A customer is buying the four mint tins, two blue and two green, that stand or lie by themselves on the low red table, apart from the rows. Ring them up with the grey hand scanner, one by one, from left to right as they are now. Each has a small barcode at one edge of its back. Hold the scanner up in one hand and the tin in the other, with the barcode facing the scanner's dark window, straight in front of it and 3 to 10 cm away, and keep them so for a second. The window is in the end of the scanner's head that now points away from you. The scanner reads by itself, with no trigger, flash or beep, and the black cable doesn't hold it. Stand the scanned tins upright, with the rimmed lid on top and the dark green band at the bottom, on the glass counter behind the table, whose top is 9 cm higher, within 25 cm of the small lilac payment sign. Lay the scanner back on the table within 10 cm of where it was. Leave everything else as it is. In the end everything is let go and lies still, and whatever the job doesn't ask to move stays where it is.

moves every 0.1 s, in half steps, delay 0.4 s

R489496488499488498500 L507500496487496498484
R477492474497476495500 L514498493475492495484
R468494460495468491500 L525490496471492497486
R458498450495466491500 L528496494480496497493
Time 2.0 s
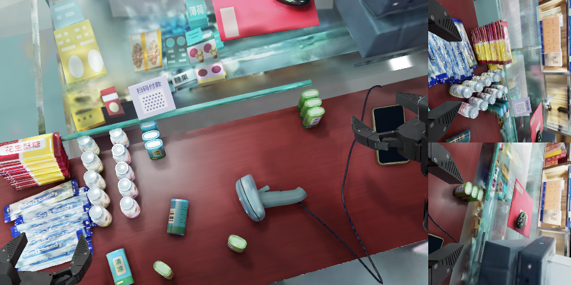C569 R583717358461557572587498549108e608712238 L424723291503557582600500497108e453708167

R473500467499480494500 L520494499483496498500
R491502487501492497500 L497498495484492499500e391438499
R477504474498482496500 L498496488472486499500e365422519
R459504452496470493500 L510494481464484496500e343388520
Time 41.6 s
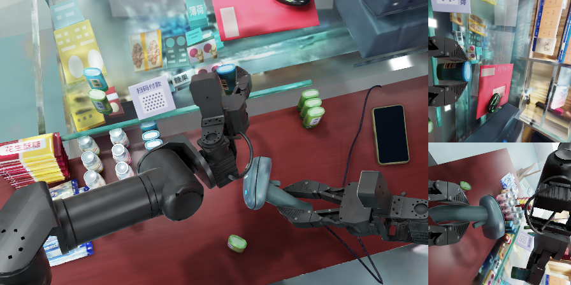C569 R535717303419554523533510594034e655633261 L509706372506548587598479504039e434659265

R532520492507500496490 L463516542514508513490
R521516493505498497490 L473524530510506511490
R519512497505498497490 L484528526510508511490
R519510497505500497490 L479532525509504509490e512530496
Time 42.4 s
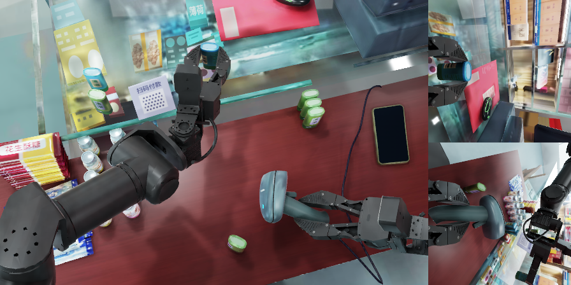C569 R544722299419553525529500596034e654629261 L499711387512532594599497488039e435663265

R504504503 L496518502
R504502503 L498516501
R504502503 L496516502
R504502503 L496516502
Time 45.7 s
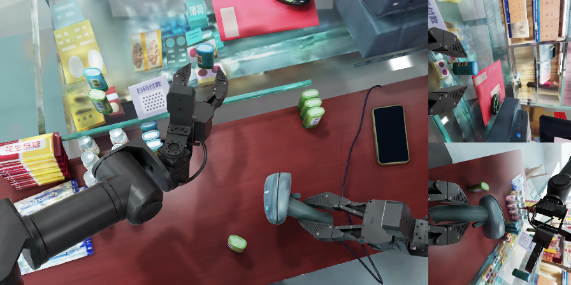C569 R545723299420553526529498596034e654628261 L496710373514536592599501484060e425660258

L508492439488504504500
L511488426488506504500e470494468
L510492454494506501500e482502478
L510496454491504500500
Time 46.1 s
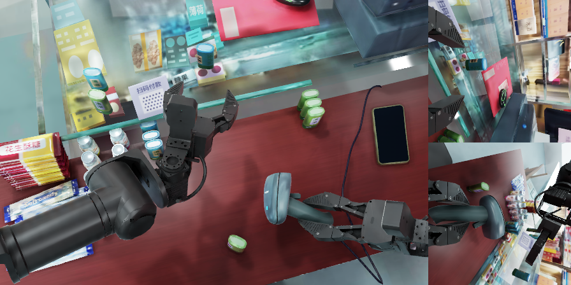C569 R545723299420553526529498596034e654628261 L498708361516544588598502481092e418656253

L509500436488504502500
L513492425488506504500
L508494455492504502500
L511496456492504502500e490502485
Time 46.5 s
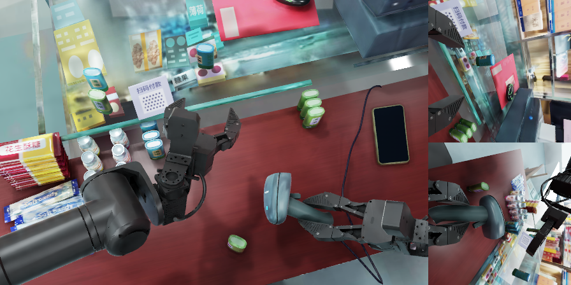C569 R545723299420553526529498596034e654628261 L499707351518550585598502478092e414655249

L508500439488504504500e488504481
L514502425486506503500
L510500454492504502500
L511500456493504504500
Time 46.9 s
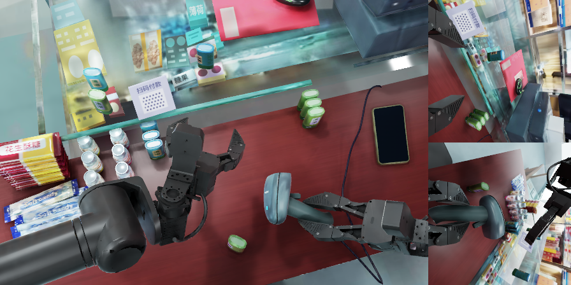C569 R545723299420553526529498596034e654628261 L500706339519557580597502475092e411652246

L511506440488504504500
L515506426488506502500
L508502455492504502500e494508489
L511506456493504504500e496512493
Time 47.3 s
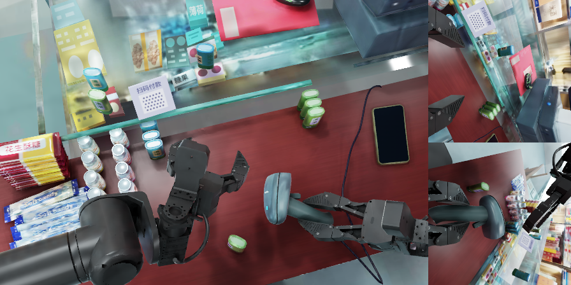C569 R545723299420553526529498596034e654628261 L502707327519564574596503473092e409652243

L512514442488504504500
L517520425486508503500
L510510454492504502500
L511518456492504502500
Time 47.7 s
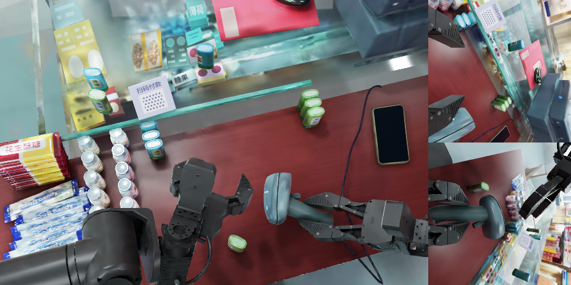C569 R545723299420553526529498596034e654628261 L504707316520569569595503470092e408652241

L515528442488504502500
L518534427484506504500
L514520454490504503500
L515530460490504503500e507526505
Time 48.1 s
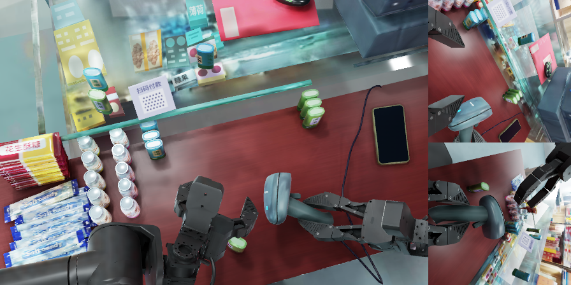C569 R545723299420553526529498596034e654628261 L506710305521574564594503466092e408653240

L516542458488504502500e510534506
L519544454488506502500
L514534463490504503500
L512534476492504502500
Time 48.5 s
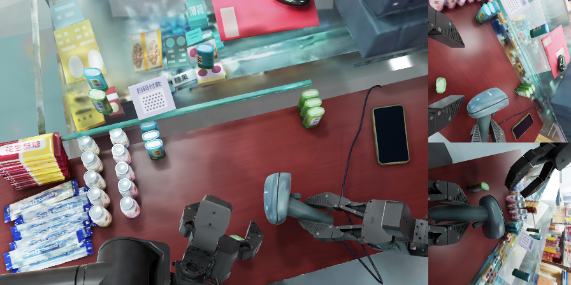C569 R545723299420553526529498596034e654628261 L509715295520579557593502464092e409655241

L510532485492504502500
L506528490494502501500
L505522493494502501500
L505518493
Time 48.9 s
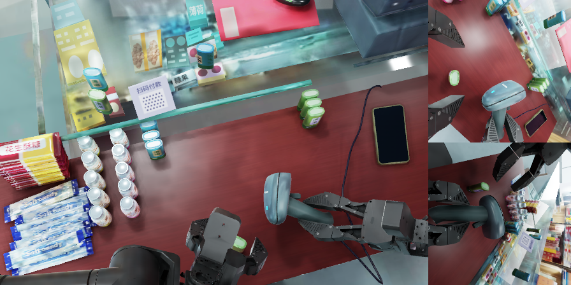C569 R545723299420553526529498596034e654628261 L512723288521583551592501461092e411659243

L504516495
L503516494496502502500
L503516494
L504516495496502500500
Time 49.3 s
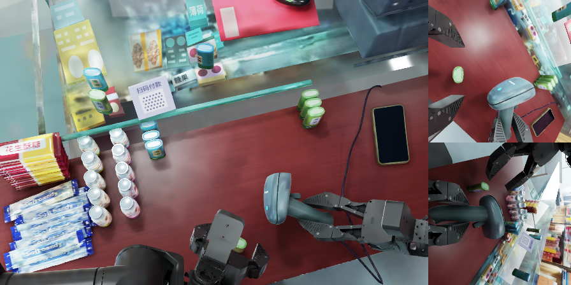C569 R545723299420553526529498596034e654628261 L513727287521585548592500460092e412661244

L504512495
L503506496
L502504495
L501504497
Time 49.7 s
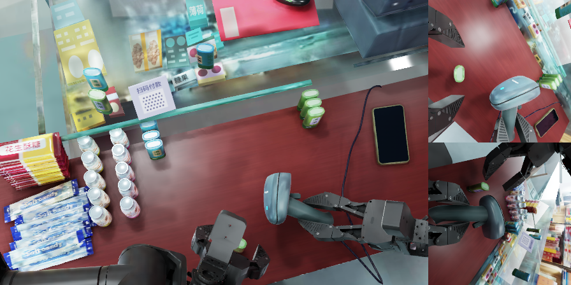C569 R545723299420553526529498596034e654628261 L513729287521586547591500459092e412662244

L501504497
L501504497
L503502496
hold
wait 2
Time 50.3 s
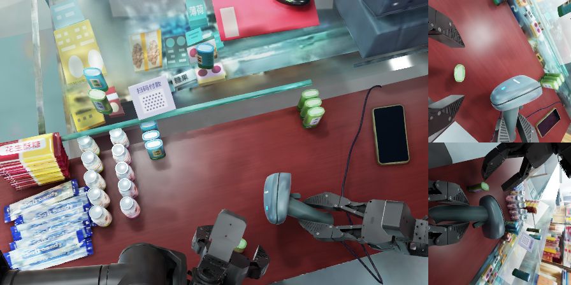C569 R545723299420553526529498596034e654628261 L513730286521586546591500459092e413662245

hold
L500516500500502500472
L502534499500502500472
L500540496498504501477
L502534495498504501490
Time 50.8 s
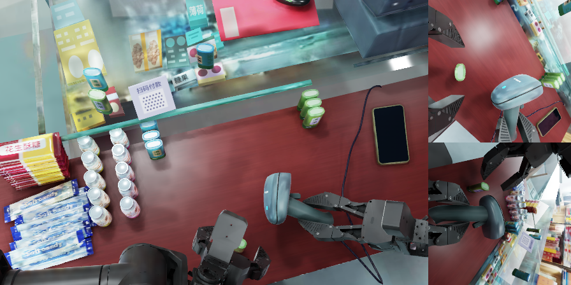C569 R545723299420553526529498596034e654628261 L514730286521587546591500459092e413663245

L500522500
L502516499
L500508500500500500460
L500502500500500500460
